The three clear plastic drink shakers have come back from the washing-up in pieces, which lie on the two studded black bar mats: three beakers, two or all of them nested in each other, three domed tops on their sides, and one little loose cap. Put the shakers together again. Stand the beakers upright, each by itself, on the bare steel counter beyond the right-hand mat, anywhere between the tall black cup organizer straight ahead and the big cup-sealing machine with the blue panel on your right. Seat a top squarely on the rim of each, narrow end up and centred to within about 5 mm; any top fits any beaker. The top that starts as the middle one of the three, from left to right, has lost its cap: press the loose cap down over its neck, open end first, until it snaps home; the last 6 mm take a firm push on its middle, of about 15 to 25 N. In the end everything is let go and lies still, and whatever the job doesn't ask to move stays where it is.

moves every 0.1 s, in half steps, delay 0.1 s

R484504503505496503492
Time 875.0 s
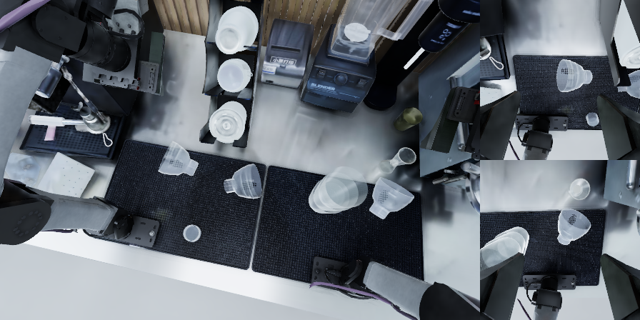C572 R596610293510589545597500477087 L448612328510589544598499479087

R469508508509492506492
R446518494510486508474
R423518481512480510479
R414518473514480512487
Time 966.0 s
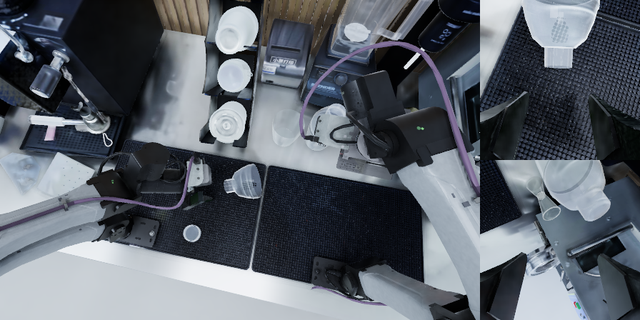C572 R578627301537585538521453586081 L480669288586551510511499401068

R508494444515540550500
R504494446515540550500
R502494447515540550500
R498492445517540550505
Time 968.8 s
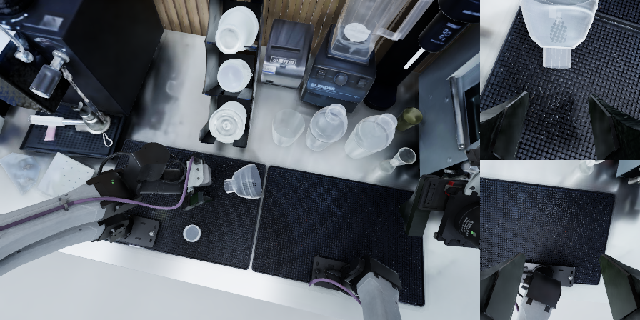C572 R584617266510579560599495491086 L480669288586551509511499401068

R478488504510500510500
R482490501510500508500
R486490501509498504500
R492492501507498503500
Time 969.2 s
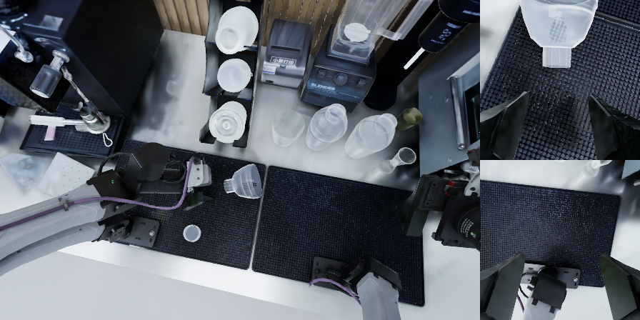C572 R582616266507578562600499490086 L480670288586551509511499401068

R496496503
hold
hold
hold
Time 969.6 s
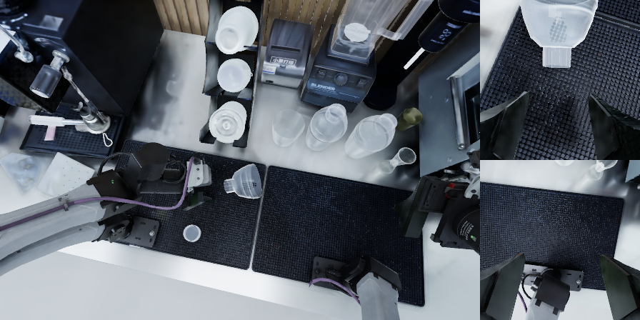C572 R581616266505577564600501491086 L480670288586551509511499401068

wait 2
L521484516508498490500
L542470531515496481500
L554492527510498488500
L554514519505498495500
L547520512502500500500
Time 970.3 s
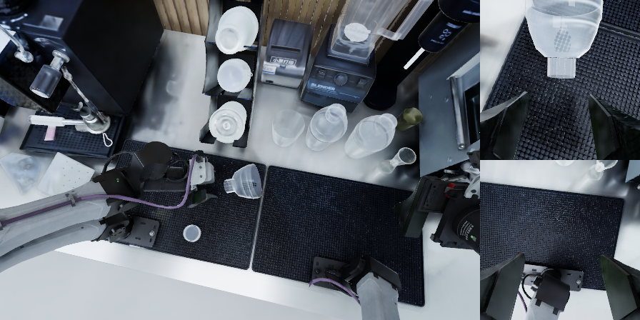C572 R581616266505577564600501491086 L483671289586549509511499401068

L550502519507496493500
L556482528512494486500
L552476527512494486500
L552474527512494486500
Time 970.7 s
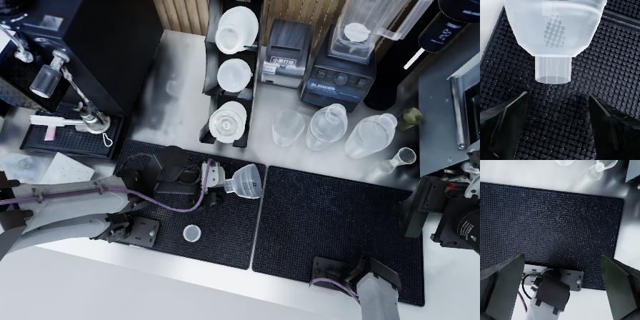C572 R581616266505577564600501491086 L486678288584554506510496401068

L552470529512496486500
L552474527512496486500
L545474526510496488500
L540480521508496490500
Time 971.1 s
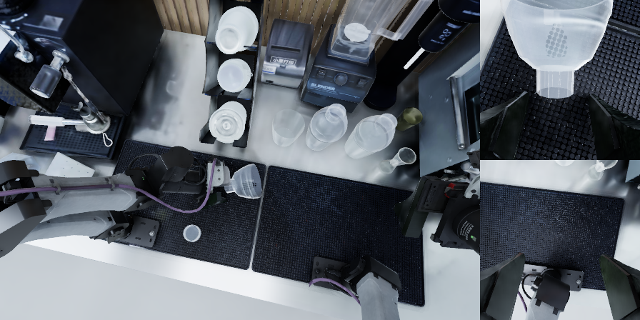C572 R581616266505577564600501491086 L490678289585553507510497401067

L536484518507496493500
L535490516505498495500
L531492515505498495500
L527492513505498495500
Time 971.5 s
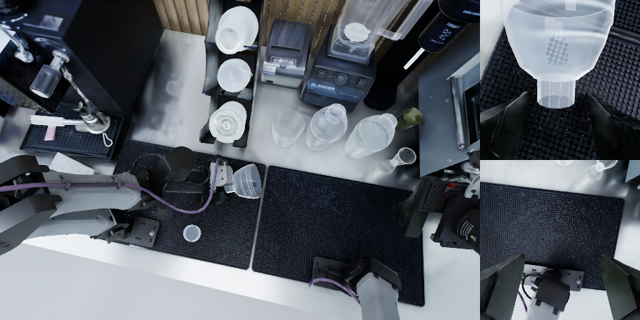C572 R581616266505577564600501491086 L492679290585552507510498400067

L522492510504498497500
L520492511
L520492511
L520492511
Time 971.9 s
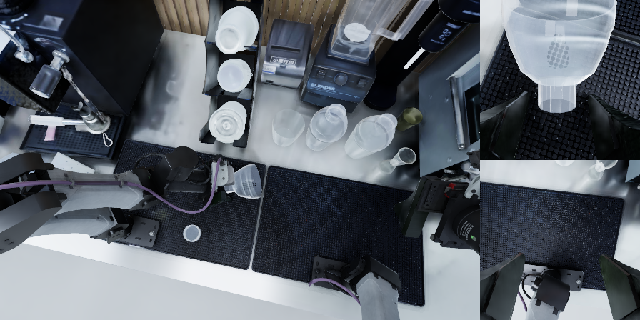C572 R581616266505577564600501491086 L493679290585551507509498400067

L516492509
L510492508
L507492507
L505492505
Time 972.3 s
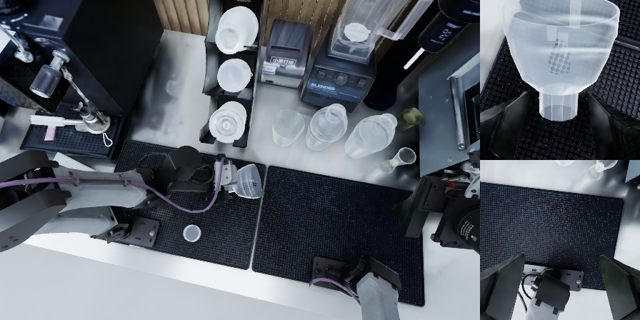C572 R581616266505577564600501491086 L494678291585552508510499401067

L505494503
L504494501
L504494501
L502496502
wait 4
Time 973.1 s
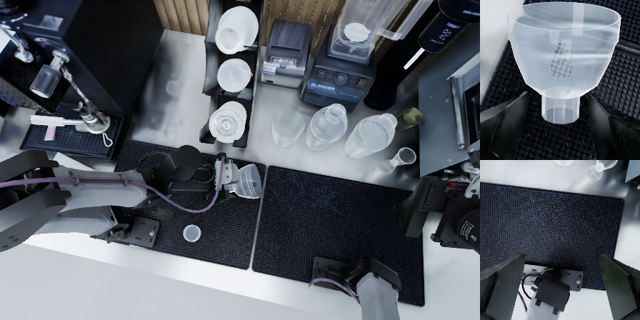C572 R581616266505577564600501491086 L495678291586551509511499401067

L500500500500500498460
L500500498500500500460
L500502498500500500460
L498502498500500500464
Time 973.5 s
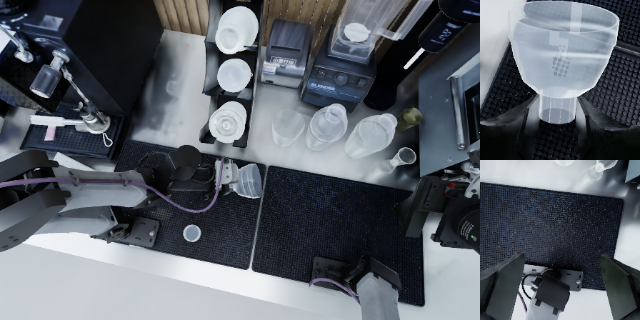C572 R581616266505577564600500491086 L495677291586550509510499401037

L498502498500500500464
L498502498500500500464
L494488491498498502490
L489472484497498505490
L490446477498500502490
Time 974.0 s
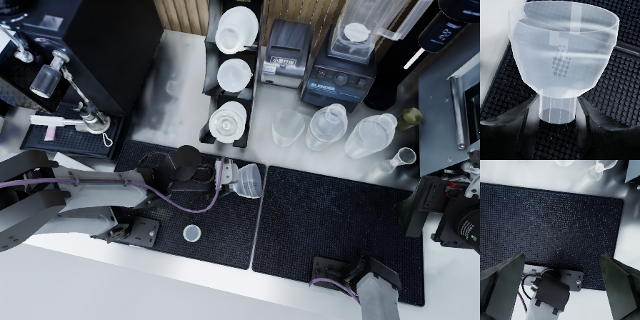C572 R581616266505577564600500491086 L495677291586550509511499401037

L494426477500500500490
L495448485
L492482489497498507490
L485510495494496511490
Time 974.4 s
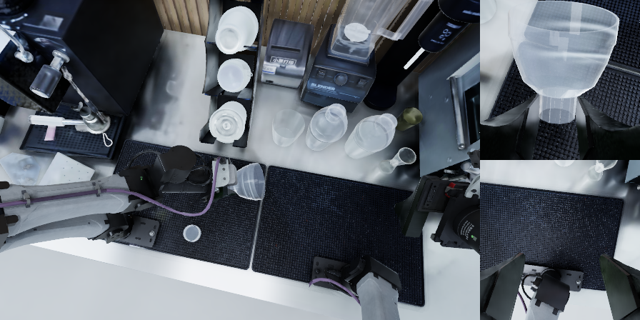C572 R581616266505577564600500491086 L496666288588546509509501400037

L487512496496498511490
L491506497497498507490
L495500497
L498496498
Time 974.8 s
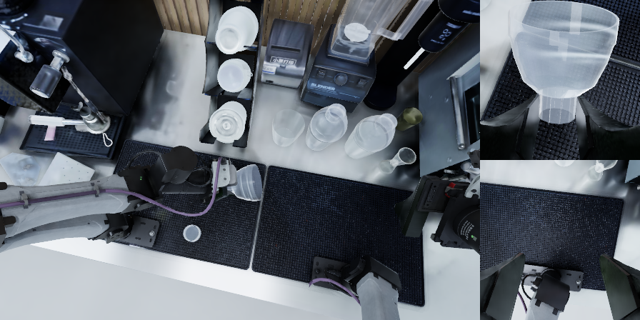C572 R581616266505577564600500491086 L494668287586551509511499401037

L500492500
L502490502
L505490503
L502494502
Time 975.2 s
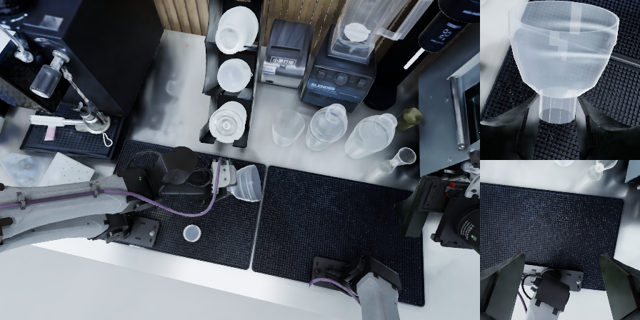C572 R581616266505577564600500491086 L494668287586551509511499401037

hold
hold
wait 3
L493510495504506511490
L486518492508510521490
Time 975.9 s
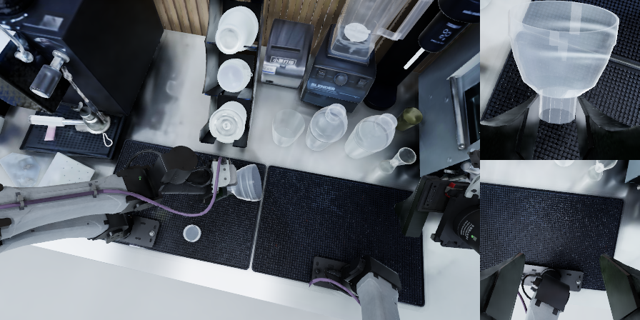C572 R581616266505577564600500491086 L494667287586551509511499401037

L500506488516520530490
L512494488524528532490
L521490490531532535490
L515500493534530541490
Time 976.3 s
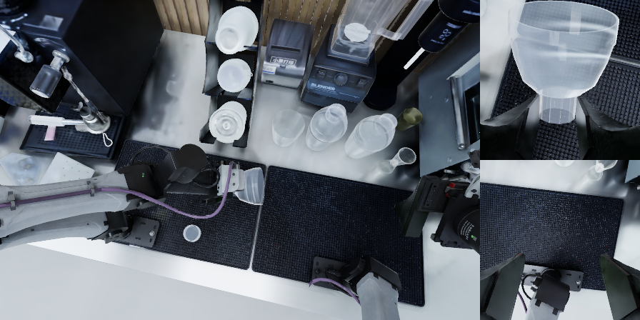C572 R581616266505577564600500491086 L497663286582557506502507400037

L508512497535528545490
L504512501537528546490
L502508510539526546490
L501504516541526545490
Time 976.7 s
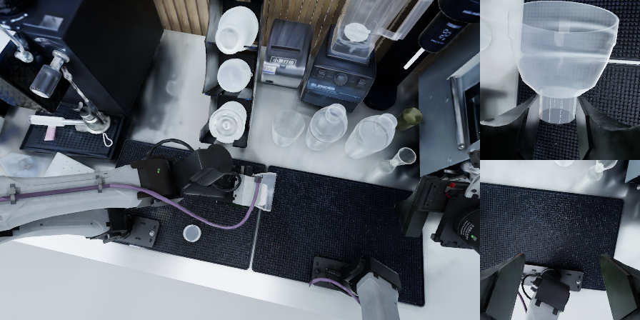C572 R581616266505577564600500491086 L503658285574567504485522404037

L500502520543524545490
L500502524545524547490
L499502527545522547490
L497502531545522549490
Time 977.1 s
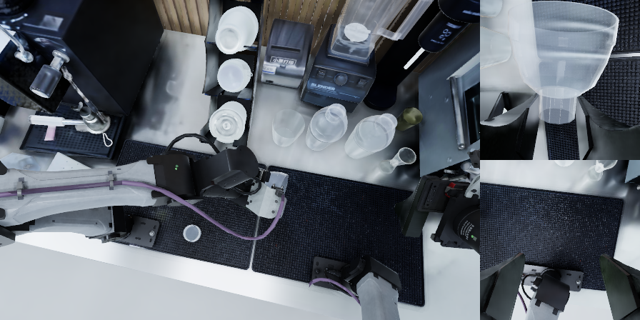C572 R581616266505577564600500491086 L508652286565575511471538412037

L494500536545520549490
L493498538545520549490
L493498540546520551490
L493498540544522551490
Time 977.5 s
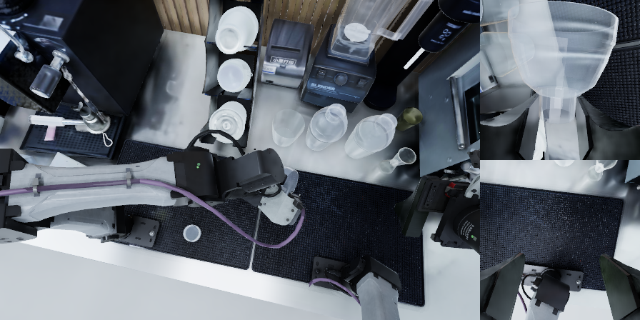C572 R581616266505577564600500491086 L512646291555581521457549424037

L495500540544522553490
L493500540544522553490
L493500540545522555490
L495500542543522555490
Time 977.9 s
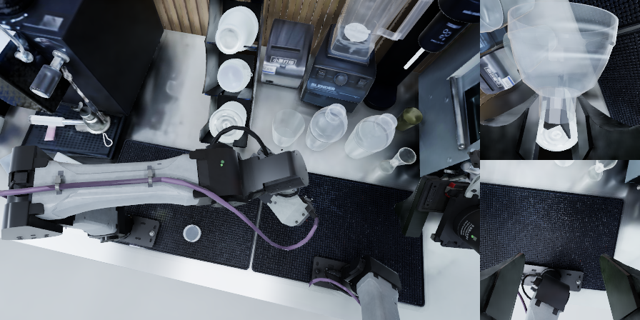C572 R581616266505577564600500491086 L516641296545583533443555439037

L495500542543522557490
L497502541541524558490
L497504539541524560490
L497506537540524562490
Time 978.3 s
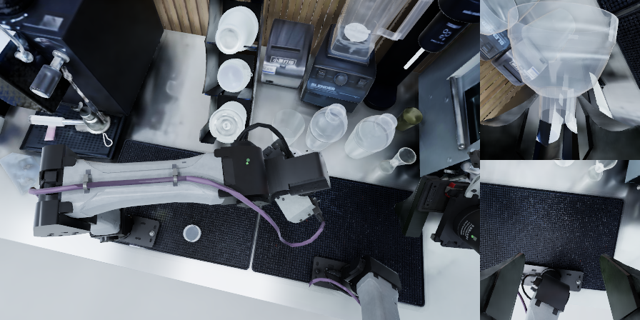C572 R581616266505577564600500491086 L520637301535583545429554455037

L501508536538524562490
L502510534536524563490
L502514534536526565490
L502514532535526567490
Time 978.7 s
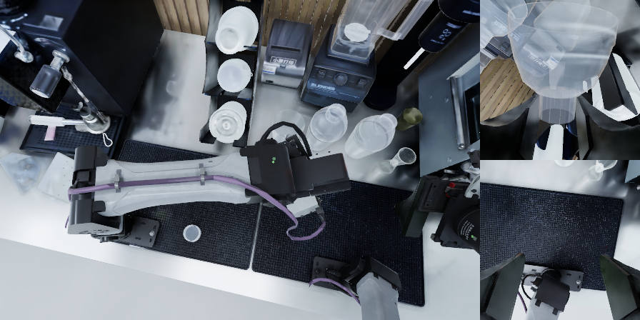C572 R581616266505577564600500491086 L524634305526580554416546471037

L501518530535528569490
L503520530533528571490
L503526528529526568490
L502528524526522562490
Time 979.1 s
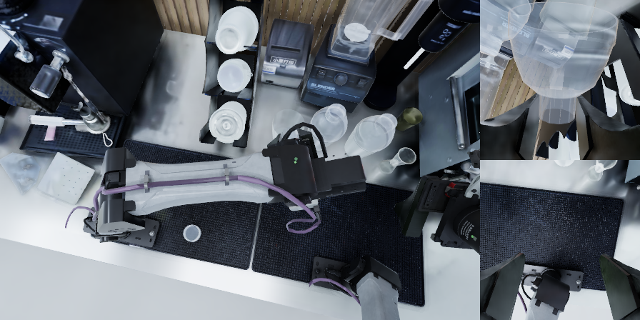C572 R581616266505577564600500491086 L528632309517576563406532487037

L500530520523520557490
L493528516517516550490
L495530515514512542490
L495532515511508539490
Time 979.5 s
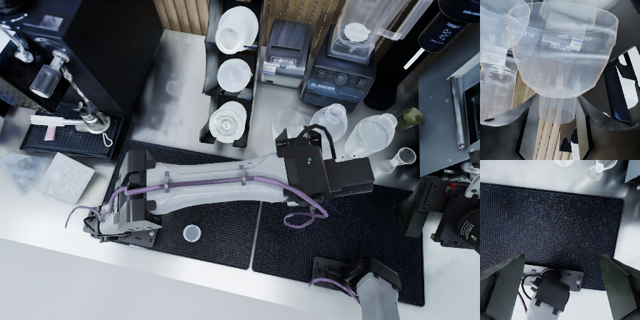C572 R581616266505577564600500491086 L531632311512573567402519497037

L497536517511506537490
L497540517511506537490
L490538514510506535490
L486534511508504531490
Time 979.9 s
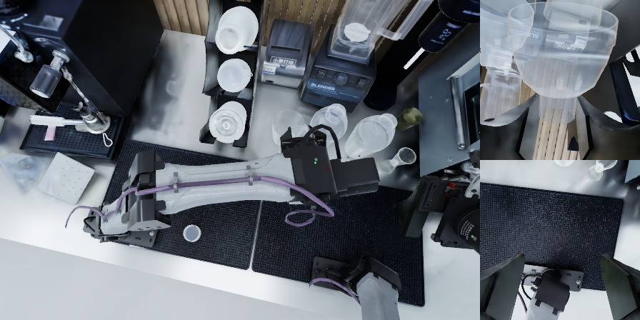C572 R581616266505577564600500491086 L533633312511572568401515499037

L485530509507504529490
L485530507507502529490
L485530507507502529490
L485532509507502527490
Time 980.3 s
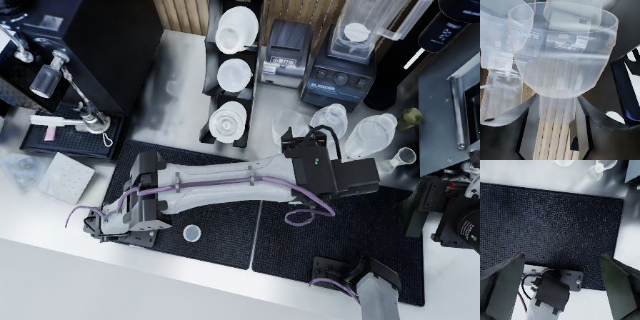C572 R581616266505577564600500491086 L533633312510572569401513500037

L485532507507502525490
L489520504503502518490
L488512502502502512490
L492510501501500508490
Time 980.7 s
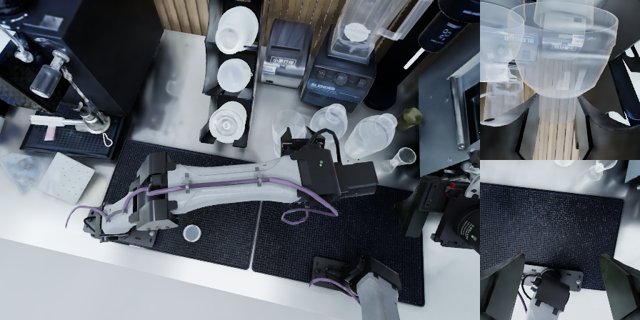C572 R581616266505577564600500491086 L532636313504571570400505501037

L494508501
L498506500
L500506500
L500506500
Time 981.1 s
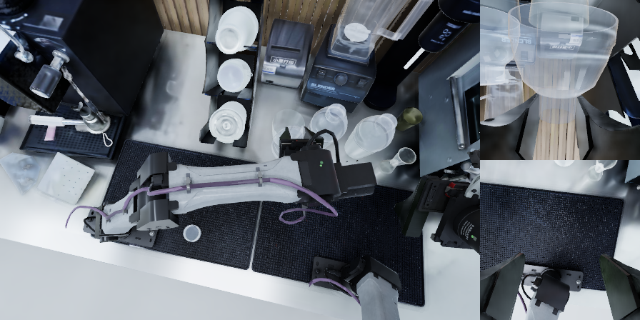C572 R581616266505577564600500491086 L531636313503570571400502501037

L500504500
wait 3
L503496508500502500490
L505490517500506502490
L508480541504504499490
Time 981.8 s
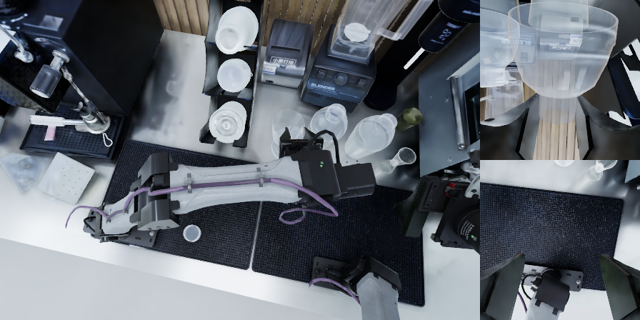C572 R581616266505577564600500491086 L531637313502571571400501502037

L510468565506502497490
L512462575506500491490
L518458574508498486490
L523460559509500484490
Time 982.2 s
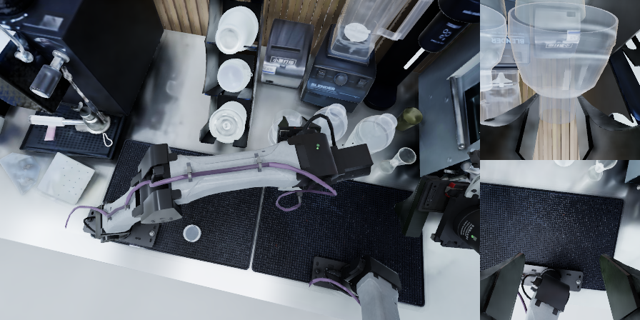C572 R581616266505577564600500491086 L530636322499570571400497501037

L529464550511502482490
L528472540511504484490
L527476538511502484490
L520486533510502486490
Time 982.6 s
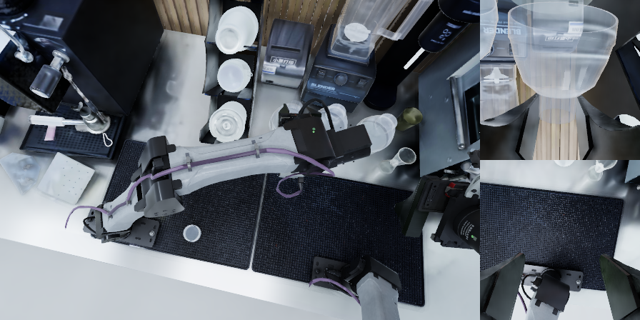C572 R581616266505577564600500491086 L531634329501568573400499502037

L515496528508500488490
L512502522506500489490
L514496520506500487490
L513494518506500487490
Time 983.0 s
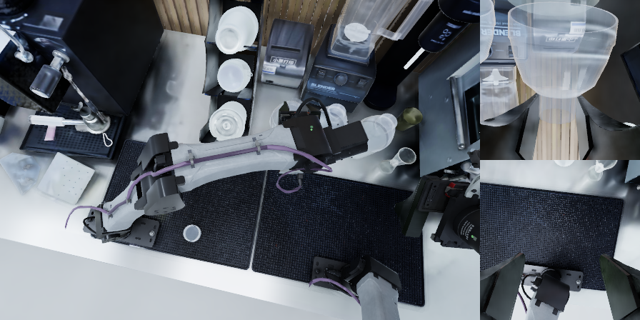C572 R581616266505577564600500491086 L531638331500567574400498502037

L513492516505500485490
L513486516505500485490
L513486514505500485490
L513482514505500485490
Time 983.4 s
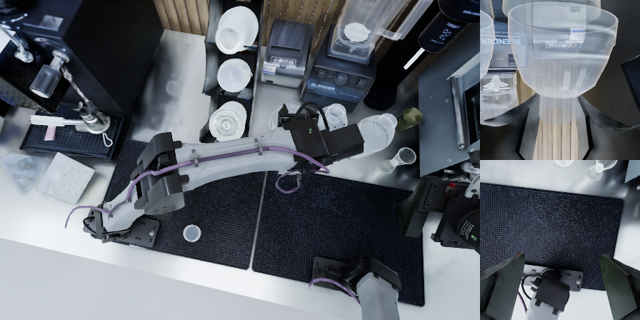C572 R581616266505577564600500491086 L531641331500567574400498502037

L510482512505500485490
L508484511504500487490
L504488509502500489490
L503488508500502490490
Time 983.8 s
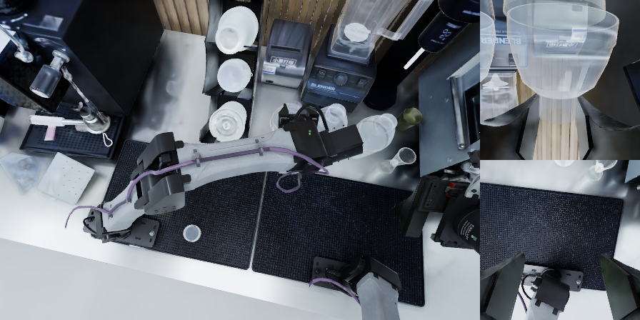C572 R581616266505577564600500491086 L532641332500565576400499501037

L505488505498502490490
L507486505496502491490
L507486503496502489490
L507486505496502489490
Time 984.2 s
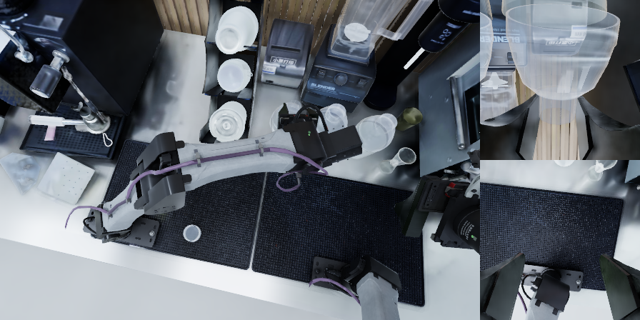C572 R581616266505577564600500491086 L532641332500564577400499501037

L507486505496502489490
L507488503496502491490
L505488503496502491490
L504488501496502491490
L504488499499502492490
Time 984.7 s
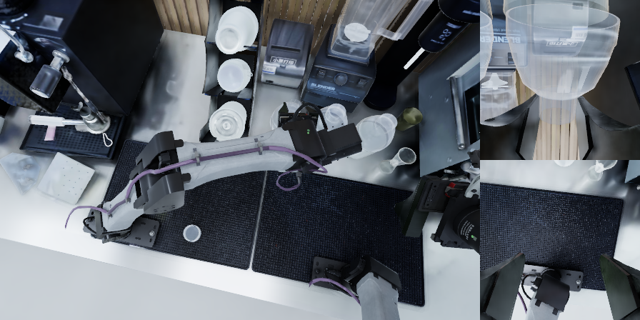C572 R581616266505577564600500491086 L532641333501565576400500501037

L506488497499502494490
L505490495
L503490495
L502490498
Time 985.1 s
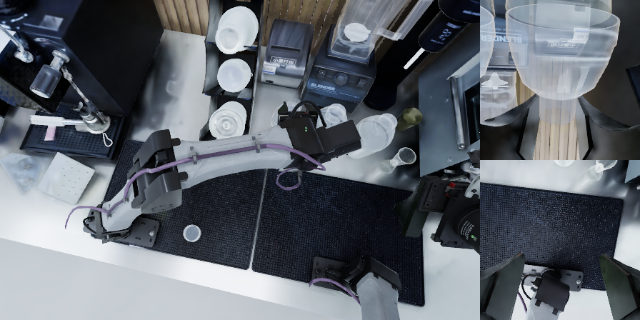C572 R581616266505577564600500491086 L532641333503566575400502502037

L502490498
L502490498
L502490498
L500492498
L500492500
L498492500
L498492502
L498492502
L498494502
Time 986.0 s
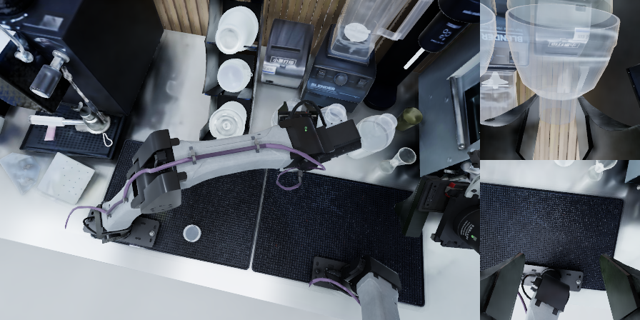C572 R581616266505577564600500491086 L532641333503566575400503502037

L500496500
hold
L498496502
L498496502
L498496502
L500496500
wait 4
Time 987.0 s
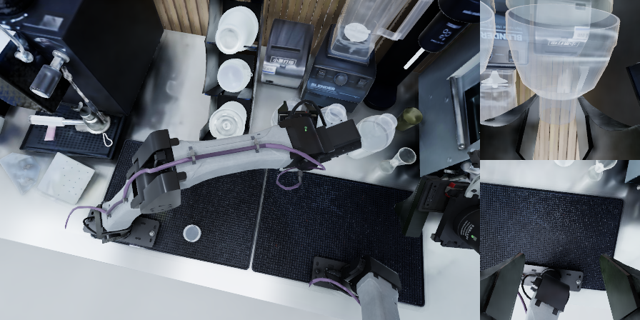C572 R581616266505577564600500491086 L532640333503566575400503502037

L503500504
L505502505
L505508503
L505516503
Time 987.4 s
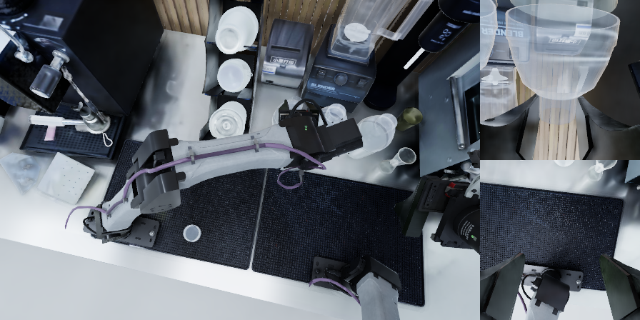C572 R581616266505577564600500491086 L533639333504565576400504502037

L502520502
L504522501
L504522499
L504520499
L504520501
L504520501
L504520501
L504520499
L504520499
L504520499
L502518502
L502518502
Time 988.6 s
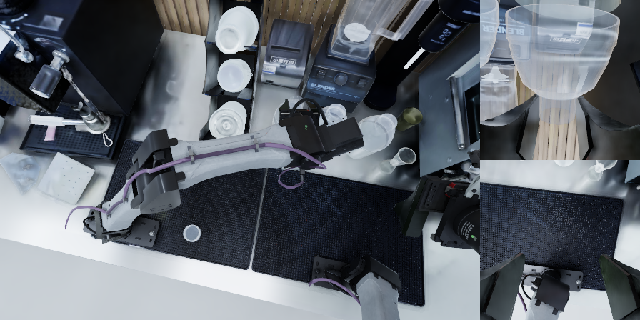C572 R581616267505577564600500491086 L533639334505565576400505502037

L500518500
L500512500
L500506498
L498506498
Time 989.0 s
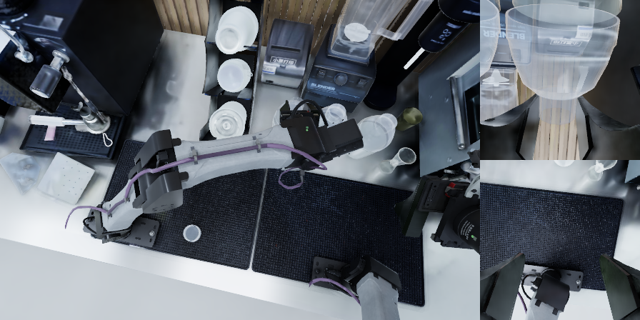C572 R581616267505577564600500491086 L533640334504565576400504502037

L498506498
L498506500
L498504500
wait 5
L502498500504498497490
L502496502507498495490
L500498500508498497490
L494500499508498499490
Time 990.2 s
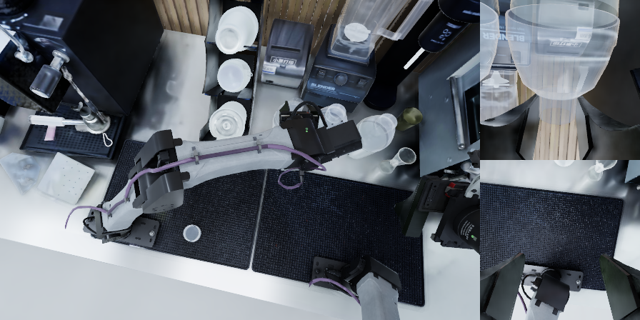C572 R581616266505577564600500491086 L533641334504564577400504502037

L493500497
L491500496
L495500495496502501526
L495500495494502499526
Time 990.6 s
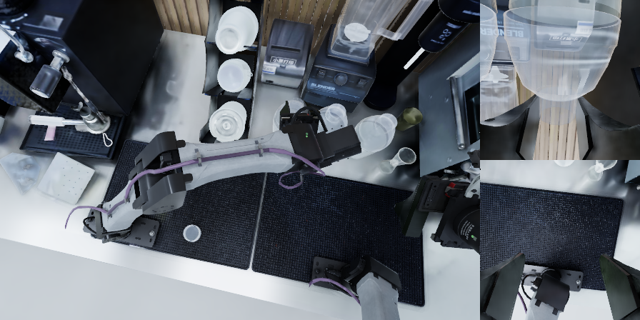C572 R581616267505577564600500491086 L533641334503560580400504501038

L495500495494502499523
L497494494493502497500
L497490496
L495486497
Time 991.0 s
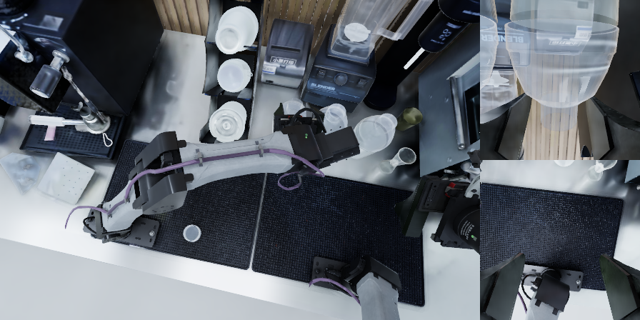C572 R581616267505577564600500491086 L533643333503562579400503502062

L496484499
L496482501
L496482501
L496482501
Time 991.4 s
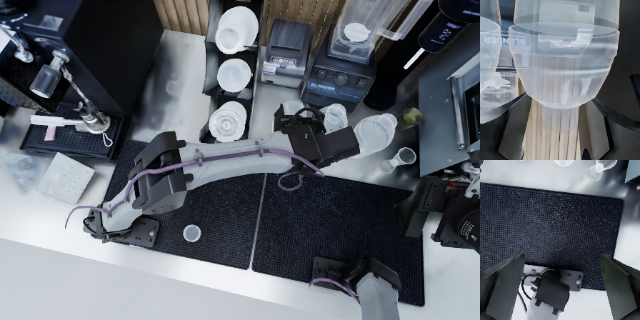C572 R581616267505577564600500491086 L534643333504563578400504502062

L496488501
L496494501
hold
L487500494499498506500
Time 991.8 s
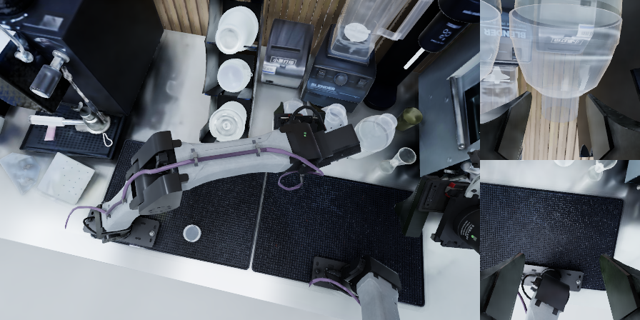C572 R581616267505577564600500491086 L533641333505562578400506502062

L477496486498496511500
L482476469499494504500
L491454453497496496500
L515446447496494476500
